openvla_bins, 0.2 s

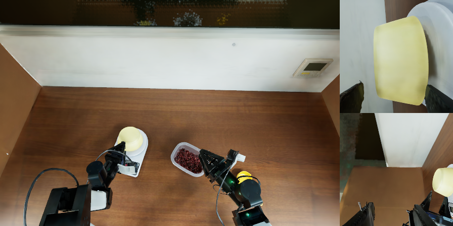R 114 145 705, -63 -67 39, -1 51 86, 30. L -206 158 889, 29 -63 72, -8 74 67, 61. Camera 941, 0 -50 -87

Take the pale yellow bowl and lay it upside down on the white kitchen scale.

128 128 128 128 128 128 81 125 136 120 128 128 128 162
